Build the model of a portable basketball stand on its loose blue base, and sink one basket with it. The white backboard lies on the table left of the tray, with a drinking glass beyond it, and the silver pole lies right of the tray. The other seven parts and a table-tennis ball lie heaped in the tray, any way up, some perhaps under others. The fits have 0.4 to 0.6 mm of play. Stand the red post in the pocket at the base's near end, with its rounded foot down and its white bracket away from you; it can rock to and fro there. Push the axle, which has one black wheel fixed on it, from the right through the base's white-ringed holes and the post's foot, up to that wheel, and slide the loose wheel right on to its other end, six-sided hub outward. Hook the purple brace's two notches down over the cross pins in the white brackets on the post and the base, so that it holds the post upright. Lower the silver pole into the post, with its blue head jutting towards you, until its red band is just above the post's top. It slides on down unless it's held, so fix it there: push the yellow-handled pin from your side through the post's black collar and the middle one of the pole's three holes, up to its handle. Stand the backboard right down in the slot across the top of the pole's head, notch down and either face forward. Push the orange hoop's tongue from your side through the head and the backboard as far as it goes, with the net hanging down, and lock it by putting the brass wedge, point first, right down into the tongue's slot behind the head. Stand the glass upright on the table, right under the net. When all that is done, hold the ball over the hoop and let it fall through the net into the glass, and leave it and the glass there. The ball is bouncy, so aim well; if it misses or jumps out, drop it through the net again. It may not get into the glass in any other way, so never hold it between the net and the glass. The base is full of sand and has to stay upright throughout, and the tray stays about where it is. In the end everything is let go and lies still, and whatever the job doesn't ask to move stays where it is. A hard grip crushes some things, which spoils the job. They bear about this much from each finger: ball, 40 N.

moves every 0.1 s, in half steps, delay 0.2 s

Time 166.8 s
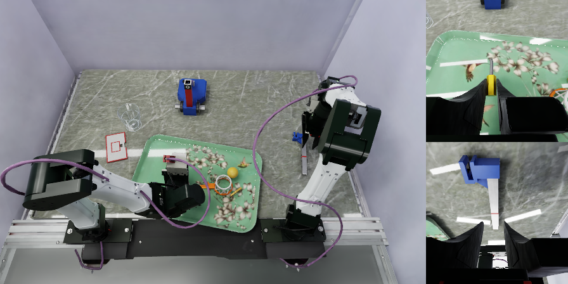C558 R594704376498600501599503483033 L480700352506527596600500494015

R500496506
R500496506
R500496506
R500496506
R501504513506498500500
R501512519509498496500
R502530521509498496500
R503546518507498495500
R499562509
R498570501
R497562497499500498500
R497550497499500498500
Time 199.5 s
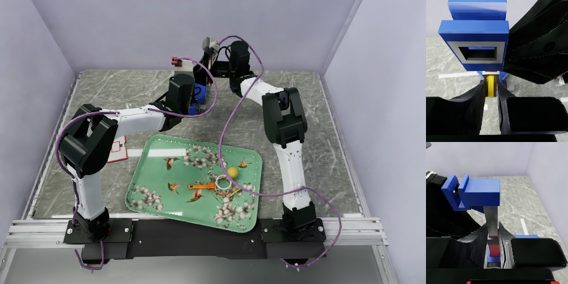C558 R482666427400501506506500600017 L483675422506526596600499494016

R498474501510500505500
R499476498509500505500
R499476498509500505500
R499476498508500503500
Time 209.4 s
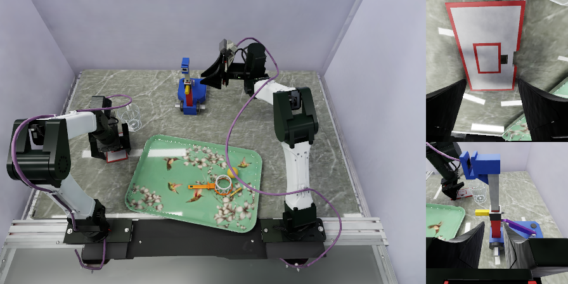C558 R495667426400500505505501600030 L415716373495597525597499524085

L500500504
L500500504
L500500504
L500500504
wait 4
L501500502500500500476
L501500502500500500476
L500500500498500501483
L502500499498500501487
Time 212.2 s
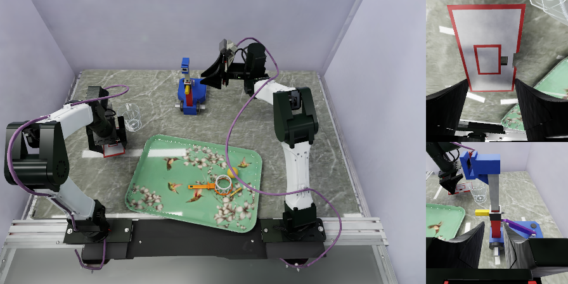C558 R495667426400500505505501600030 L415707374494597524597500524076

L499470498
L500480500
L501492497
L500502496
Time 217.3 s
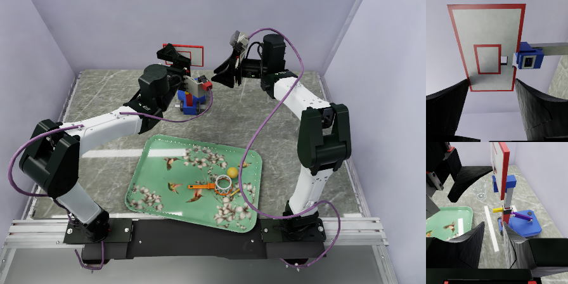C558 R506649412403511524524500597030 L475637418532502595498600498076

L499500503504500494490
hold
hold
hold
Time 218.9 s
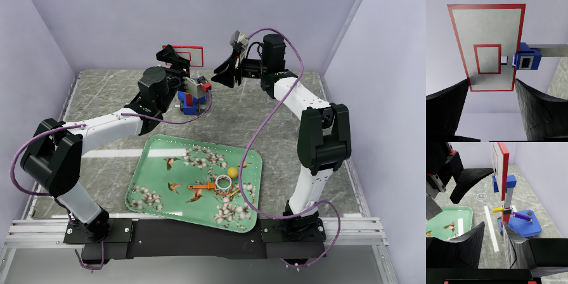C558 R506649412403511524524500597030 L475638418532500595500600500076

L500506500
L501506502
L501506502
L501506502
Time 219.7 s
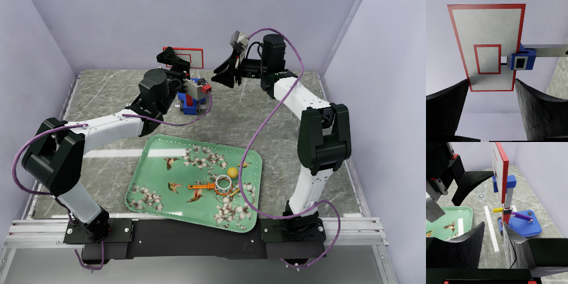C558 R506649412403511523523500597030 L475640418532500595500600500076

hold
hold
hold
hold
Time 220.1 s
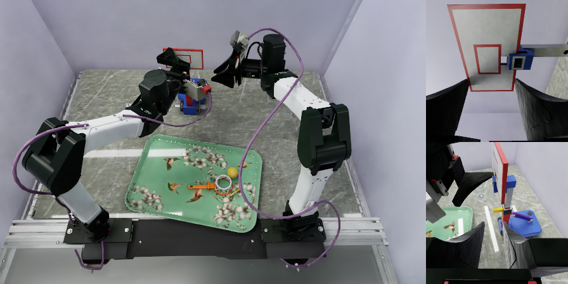C558 R506649412403511523523500597030 L475640418532500595501600500076

L500506500500500500508
L500512500
L500518500
L500520500
L500518500
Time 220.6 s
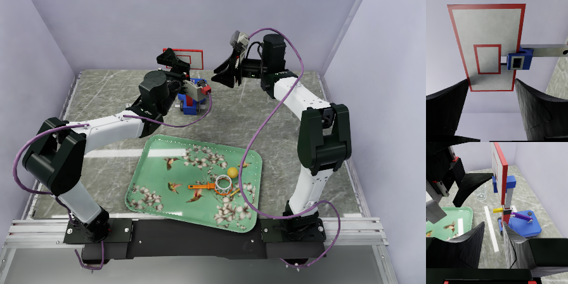C558 R506649412403511523523499597030 L475641418532500595501600500076

L500512500
L500508500
L500506500
hold
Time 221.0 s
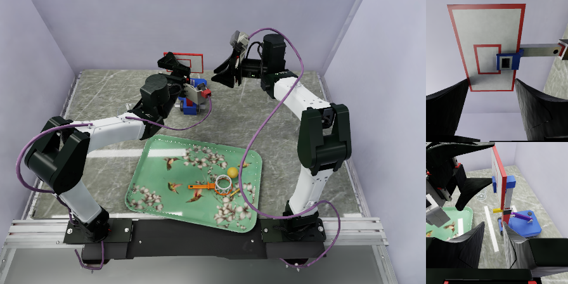C558 R506649412403511523523499597030 L475645418532501595500600499076

L501504502
hold
hold
hold
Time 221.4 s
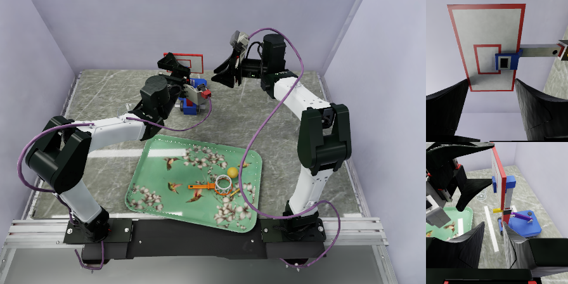C558 R506649412403511523523499597030 L475645418532500595501600500076

hold
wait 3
L500502500501500502514
L500504500501500502510
L500504500500500500509
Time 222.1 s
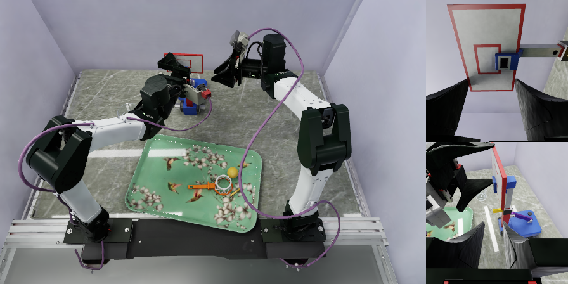C558 R506649412403511523523499597030 L475645418532499595501600500076

hold
hold
hold
L497500493
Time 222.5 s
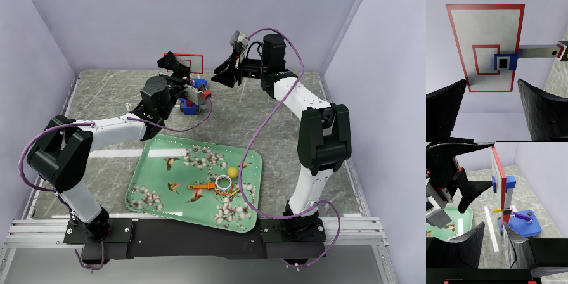C558 R506649412403511523523499597030 L475645419532499595501600501085

L492498486
L488496470
L482492455
L479490442
L481488436
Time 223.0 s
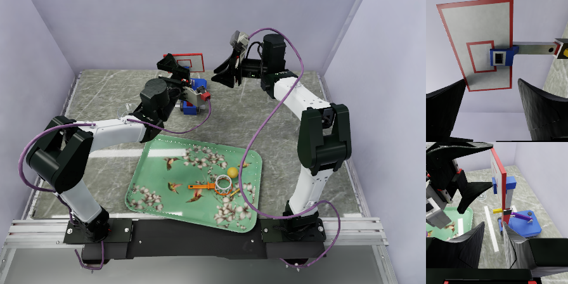C558 R506649412403511523523499597030 L474647417532499595501600500086

L488478447
L493474455
L493476472
L495482483
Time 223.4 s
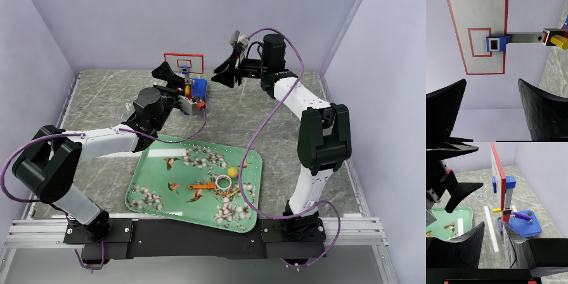C558 R506649412403511523523499597030 L471648410533500594500600499086

L497484486
L497484488
L497484488
L497484488
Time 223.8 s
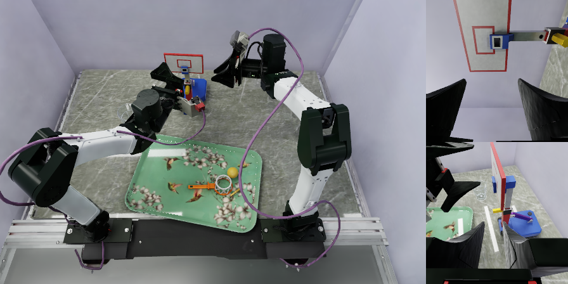C558 R506649412403511523523499597030 L471647408533500594501600500086

L498486490
L497490493
hold
L500504500
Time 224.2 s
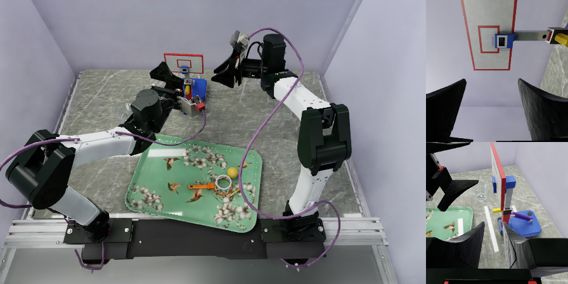C558 R506649412403511523523499597030 L471645407533499595501600501086

L501506502
L501504502
hold
hold
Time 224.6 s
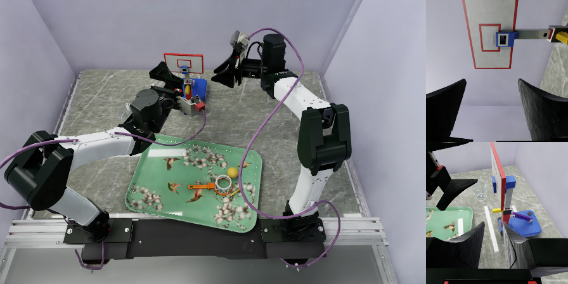C558 R506649412403511523523499597030 L470645407532499595501600501086

L512522491488508498460
L521542483477514496460
L534568456458522493469
L546582432445530487495
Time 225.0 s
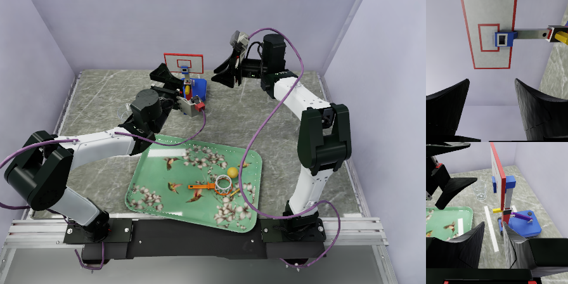C558 R506649412403511523523499597030 L470646407532501595501600499061

L551590407435534483500
L553598393428536481500
L547610385422532481500
L543620380418528483500
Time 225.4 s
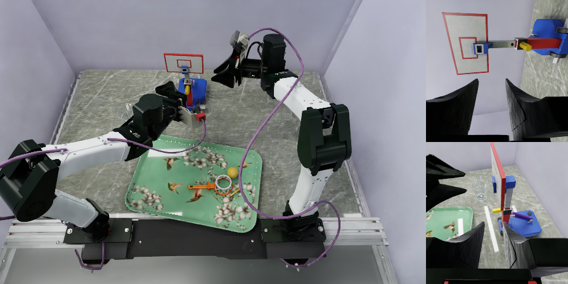C558 R506649412403511523523499597030 L476654397544519588503597478044

L540624377413522487500
L537624376412518489500
L537618376409514493500
L538608378410510495500
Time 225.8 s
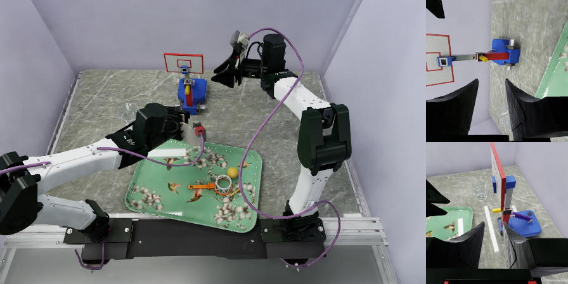C558 R506649412403511523523499597030 L482668381557543570504584446044

L542598378409504497500
L550590381410500501500
L553586384410496505500
L551582383409492510500
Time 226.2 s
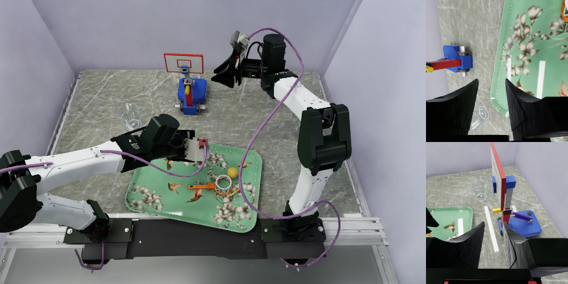C558 R506649412403511523523499597030 L487684363560566545501556417044

L546572394419490513500
L543564401427488516500
L536544423444490511500
L529530443459492510500
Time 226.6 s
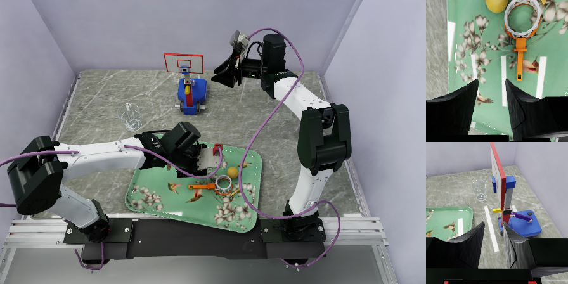C558 R506649412403511523523499597030 L494697348554582518500522402044

L521512466474494504500
L516500481483496500500
L515494488487498499500
L513494490488500498500
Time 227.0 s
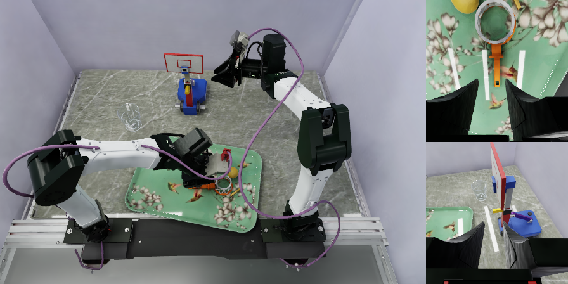C558 R506649412403511523523499597030 L496703341548587506503505400044

L514494492490500497500
L515494494490500497500
L511496496493500498500
L507498497
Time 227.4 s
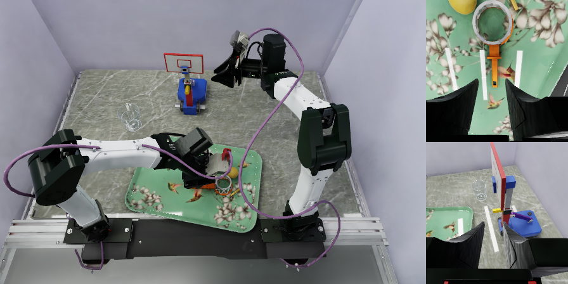C558 R506649412403511523523499597030 L497702340549587504503503400044

L501502497
hold
hold
hold
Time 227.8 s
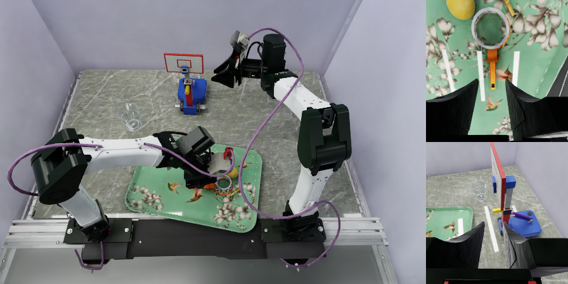C558 R506649412403511523523499597030 L498702339549587501503500400044

hold
L508506503501500497500
L516512507502500495500
L526526507502500493500
L536536510503500490500
L536546505502502493500
L532552500502502495500
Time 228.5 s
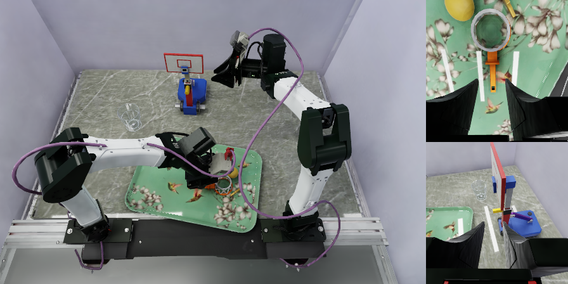C558 R506649412403511523523499597030 L500705340550587501504499400044

L524546495
L517538495501502497500
L509526496
L502522495
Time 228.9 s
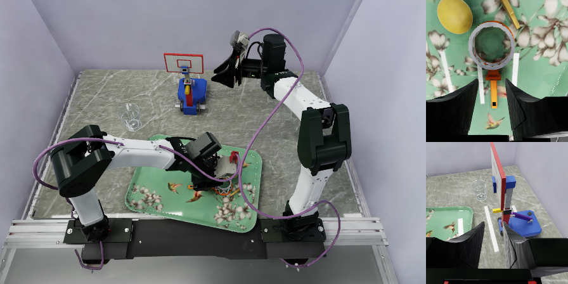C558 R506649412403511523523499597030 L504711340550586501503499400044

L500516494
L500512494
L497512493
L495514493
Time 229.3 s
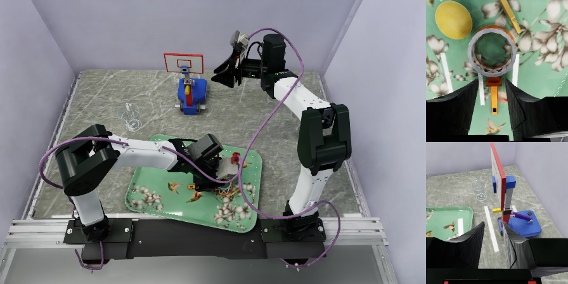C558 R506649412403511523523499597030 L505712341551586501503499400044

L493514494
L492510497
L496504500
hold
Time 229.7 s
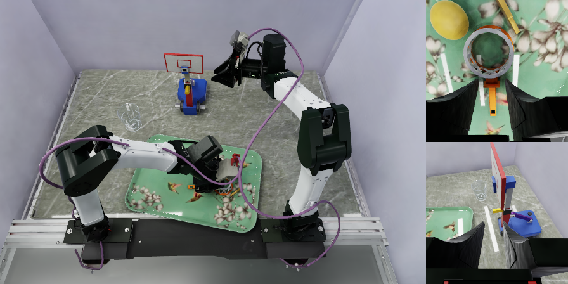C558 R506649412403511523523499597030 L505714340551586501502499400044

hold
hold
L498500501501500502468
L498500501501500502468
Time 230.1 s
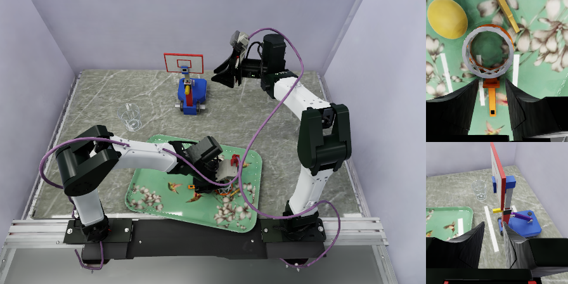C558 R506649412403511523523499597030 L505714340551586501502499400044

L498500501501500502477
L498500501501500502486
L498500501501500502486
L498500501501500502486
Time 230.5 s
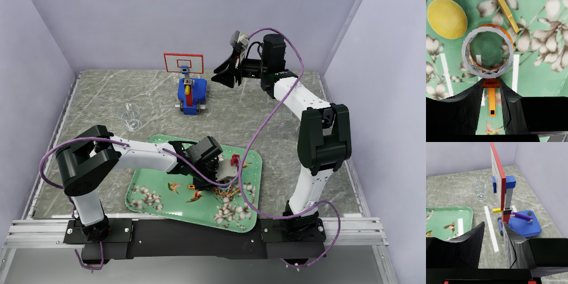C558 R506649412403511523523499597030 L505714340551586500502499400026

L495498498499500503490
L490496497498500505490
L487480494496500506490
L484464493497500508490
L487442494496500506490
L493422498499500503490
L506414504502500495490
L520412512506500489490
L520430512506500487490
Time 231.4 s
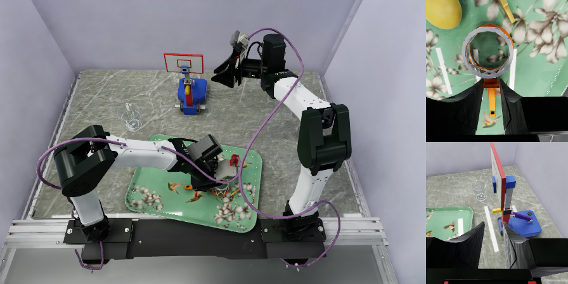C558 R506649412403511523523499597030 L502711338546589498503496400026

L517448511505500490490
L514460508505500491490
L514460509505500491490
L517460511505500490490
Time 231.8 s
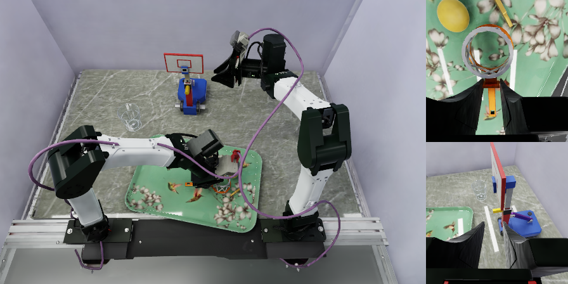C558 R506649412403511523523499597030 L503706338547588498503497400026

L519460510506500489490
L519462510506500489490
L514470508505500491490
L509484505
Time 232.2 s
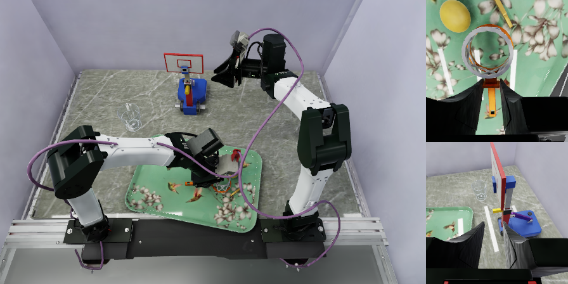C558 R506649412403511523523499597030 L504703339549587500503498400026

hold
L497506499
L497508497
L497508499
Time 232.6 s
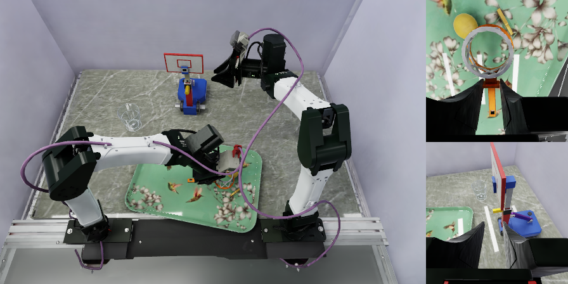C558 R506649412403511523523499597030 L505700340551586501503500400026

L497508499
L497506499
L497506499
L497506499
L497506499
L497506499
R505492491497502499540 L502492506505506491490
R512486480495502498540 L508476514514510482490
R525458454492506497530 L505444524528516463490
R538434432492508497500 L502414532542520447490
R553412404494512496500 L495380541558524434490
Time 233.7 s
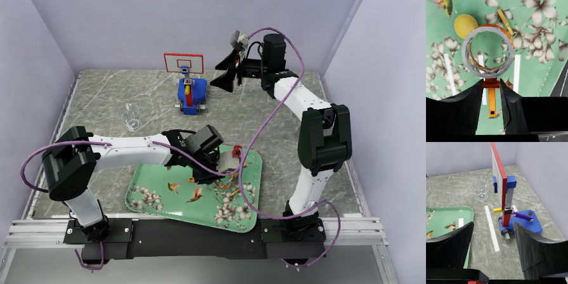C558 R506648410403511523523501597070 L505700340554584502500503400026

R561404392497514497500 L494358552569524424490
R565420380496516495500 L494356552580524424490
R563440376491516495500 L492358550585522426490
R561468371488516496500 L494360550591520430490
